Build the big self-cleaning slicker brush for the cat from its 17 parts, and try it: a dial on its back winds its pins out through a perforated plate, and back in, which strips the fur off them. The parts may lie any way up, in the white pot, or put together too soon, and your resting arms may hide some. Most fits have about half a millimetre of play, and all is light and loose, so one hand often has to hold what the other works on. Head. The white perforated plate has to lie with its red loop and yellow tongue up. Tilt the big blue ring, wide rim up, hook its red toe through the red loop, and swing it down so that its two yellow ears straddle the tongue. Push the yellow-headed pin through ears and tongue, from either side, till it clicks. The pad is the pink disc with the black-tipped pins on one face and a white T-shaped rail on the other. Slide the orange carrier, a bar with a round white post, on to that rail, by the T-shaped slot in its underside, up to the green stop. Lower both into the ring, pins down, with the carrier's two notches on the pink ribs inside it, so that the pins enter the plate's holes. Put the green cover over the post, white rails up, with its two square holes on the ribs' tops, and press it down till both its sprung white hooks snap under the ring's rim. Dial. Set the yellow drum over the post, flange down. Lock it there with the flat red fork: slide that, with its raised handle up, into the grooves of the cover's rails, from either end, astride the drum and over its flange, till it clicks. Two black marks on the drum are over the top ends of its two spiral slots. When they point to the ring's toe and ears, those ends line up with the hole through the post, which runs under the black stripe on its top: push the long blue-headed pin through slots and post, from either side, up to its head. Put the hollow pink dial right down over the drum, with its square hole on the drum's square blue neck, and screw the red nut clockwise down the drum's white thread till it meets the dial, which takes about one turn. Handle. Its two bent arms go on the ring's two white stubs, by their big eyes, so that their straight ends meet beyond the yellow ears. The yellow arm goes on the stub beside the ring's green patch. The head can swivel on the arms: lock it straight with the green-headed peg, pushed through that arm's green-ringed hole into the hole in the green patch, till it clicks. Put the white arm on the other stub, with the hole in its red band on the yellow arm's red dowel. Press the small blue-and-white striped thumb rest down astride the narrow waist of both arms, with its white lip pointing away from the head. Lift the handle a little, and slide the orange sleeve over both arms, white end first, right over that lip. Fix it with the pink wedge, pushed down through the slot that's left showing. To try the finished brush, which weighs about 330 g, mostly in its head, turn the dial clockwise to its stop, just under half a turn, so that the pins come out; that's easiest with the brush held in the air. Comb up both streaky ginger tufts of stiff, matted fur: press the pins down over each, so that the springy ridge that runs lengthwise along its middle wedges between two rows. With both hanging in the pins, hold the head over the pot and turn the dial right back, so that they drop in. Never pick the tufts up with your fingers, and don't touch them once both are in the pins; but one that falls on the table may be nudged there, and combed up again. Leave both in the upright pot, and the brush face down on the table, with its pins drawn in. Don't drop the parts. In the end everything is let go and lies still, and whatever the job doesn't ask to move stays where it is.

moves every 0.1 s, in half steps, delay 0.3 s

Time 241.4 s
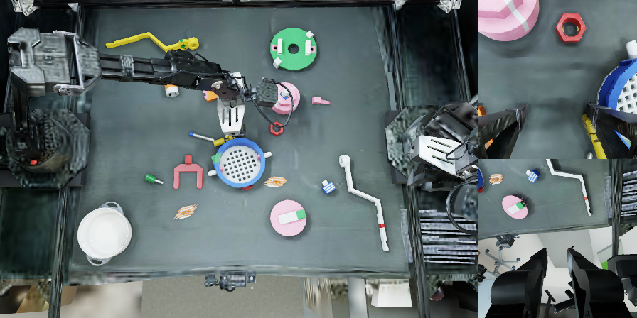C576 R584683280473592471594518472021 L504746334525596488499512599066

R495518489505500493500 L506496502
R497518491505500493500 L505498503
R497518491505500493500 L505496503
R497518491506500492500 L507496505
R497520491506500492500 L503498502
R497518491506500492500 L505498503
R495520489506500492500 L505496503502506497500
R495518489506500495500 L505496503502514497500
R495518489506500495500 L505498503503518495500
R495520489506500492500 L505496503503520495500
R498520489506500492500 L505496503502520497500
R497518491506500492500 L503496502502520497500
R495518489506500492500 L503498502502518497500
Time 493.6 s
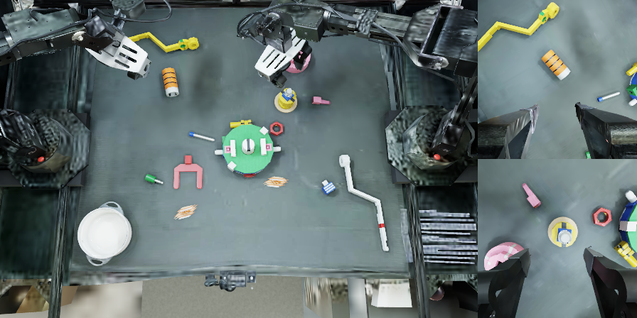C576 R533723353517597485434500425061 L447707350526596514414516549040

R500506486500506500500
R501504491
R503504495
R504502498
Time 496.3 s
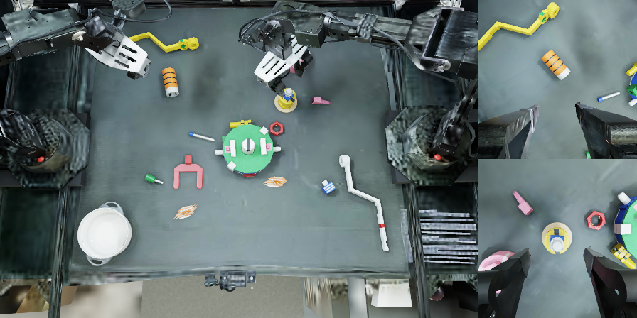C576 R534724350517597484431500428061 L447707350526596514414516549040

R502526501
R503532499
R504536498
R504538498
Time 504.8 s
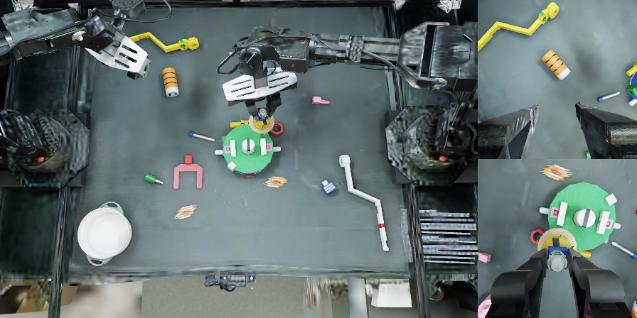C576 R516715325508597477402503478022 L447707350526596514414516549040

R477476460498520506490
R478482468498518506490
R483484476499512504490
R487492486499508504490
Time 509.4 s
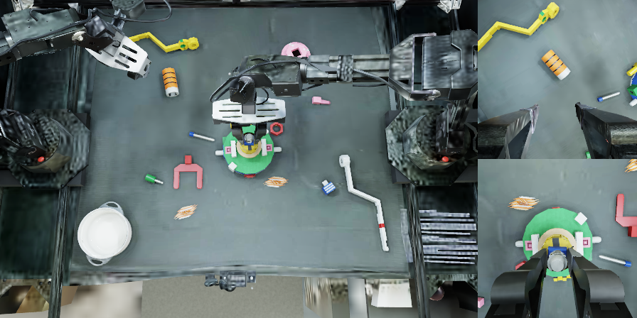C576 R509721313502597474400502500021 L447707350526596514414516549040

R500514500
R500516500
R502514501
R501514498501498503490
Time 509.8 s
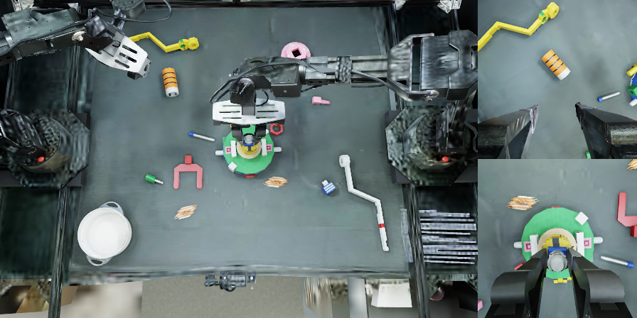C576 R509723313502597474400503500021 L447707350526596514414516549040

R502516501
R500514500
R501514498
R501514498
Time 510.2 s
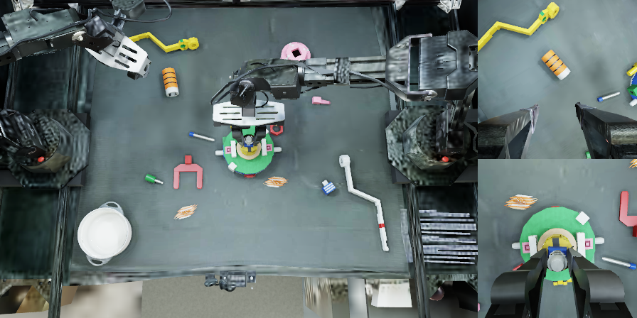C576 R509726314502597475400502500021 L447707350526596514414516549040

R503512499
R501508498
R501506498
R501506498
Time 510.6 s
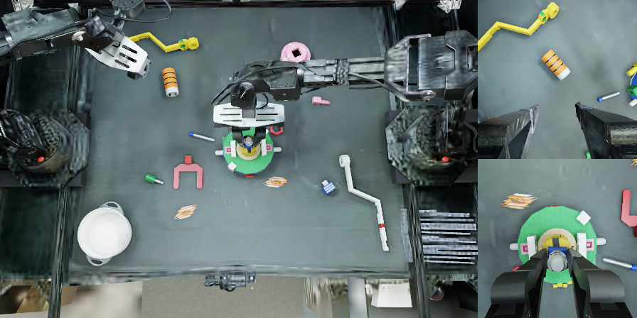C576 R509727314501597475400502500021 L447707350526596514414516549040

R501506498
R502506497
R503506499
R501506498
R500506500
R503506499
R504506498
R501506498
R501506498
R501504498
R503506499
R503508499
R502506497
R500500500
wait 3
L500454500500500500492
L500408500500500500492
L504374498498500499495
L508364496
L527416475483494500500
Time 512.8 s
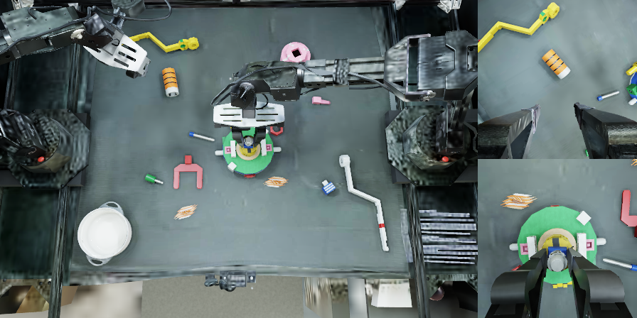C576 R509727314501597474400501500021 L446701350525596513414515549033

L546466454472488502500
L540498460476492503500
L538514456478494504500
L541530451475490505500
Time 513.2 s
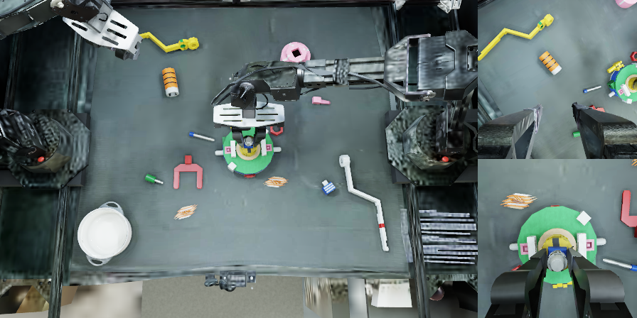C576 R509727314501597474400501500021 L450686347524597506412519544033

L539532454475490505500
L539534447474490506500
L540540442472486510500
L534532451475488507500
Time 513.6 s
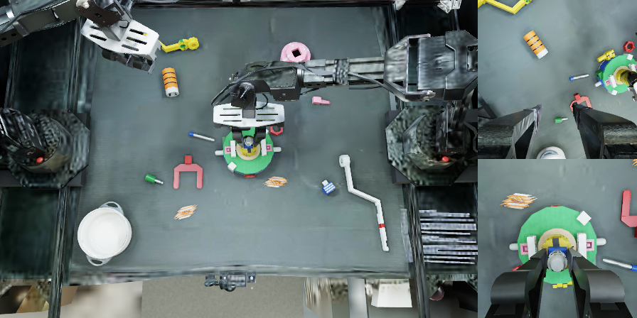C576 R509727314501597474400502500021 L456690340521598493409522536033

L533532445475488507500
L534536441473484511500
L526532448478488511500
L523534443478488514500
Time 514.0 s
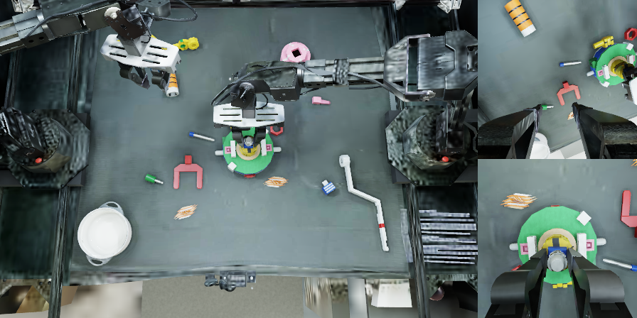C576 R509727314502597474400502500021 L462697332517596480405522524033

L524538437474484516500
L518530449479488512500
L514532444478486514500
L517538436475482519500
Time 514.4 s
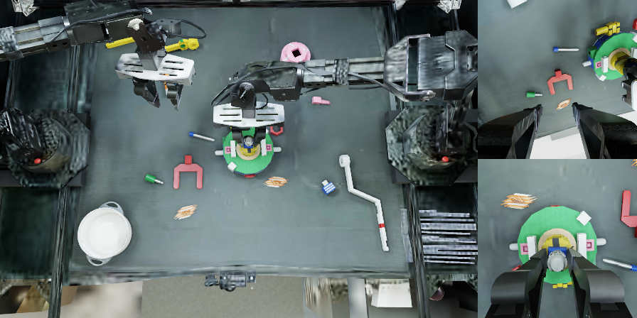C576 R509727314502597474400502500021 L467703323512594467402516512033

L510532446480486518500
L505546457486492513500
L502560465489494509500
L502562470489494509500
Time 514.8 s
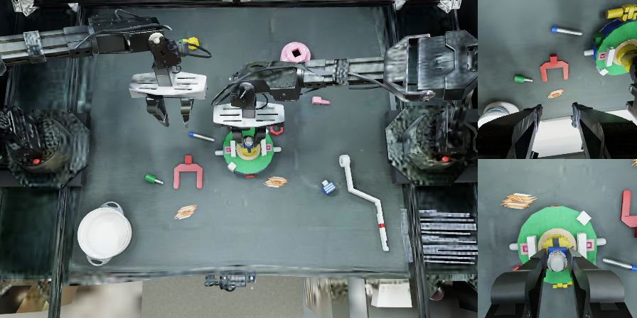C576 R509727314502597474400502500021 L471709315507590456400509502033

L500566476493496507500
L497574483495498504500
L494562488
L487562486497500505500
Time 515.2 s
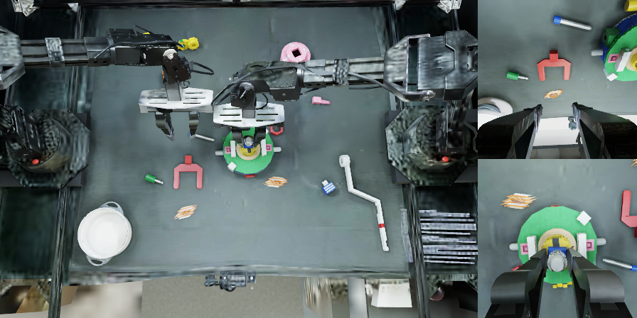C576 R509727314502597474400502500021 L472719311505588452400504497033

L476574481496502512500
L472582478496504517500
R498498503 L463584472496506519500
L500500500500500500500
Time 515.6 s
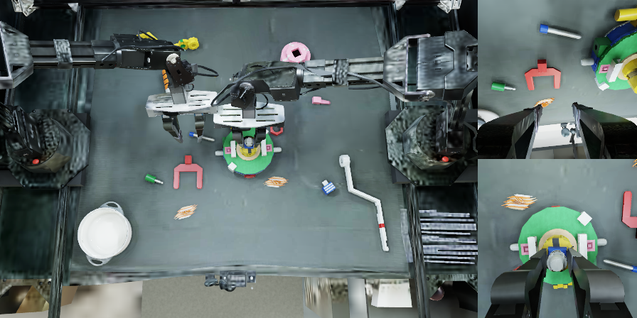C576 R509728313502596474400502500021 L477723314514587453401513494033

R498500503 L500500500500500500500
L497508493
L498502496
L497500493
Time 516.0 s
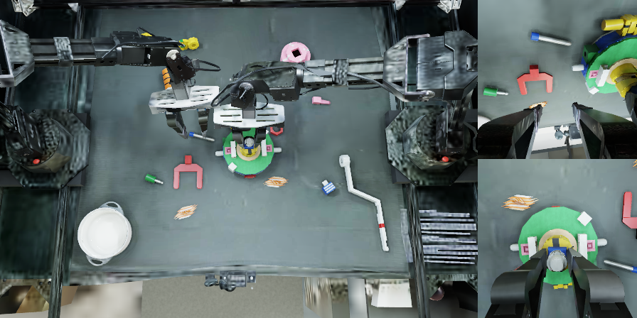C576 R509727313502596474400502500021 L478723315516587454401514493033

R498498503 L495500494
R498498503 L495500494
R498498503 L476496496
L457494495
R496496502 L445496491499502502500
R496498502 L445500491
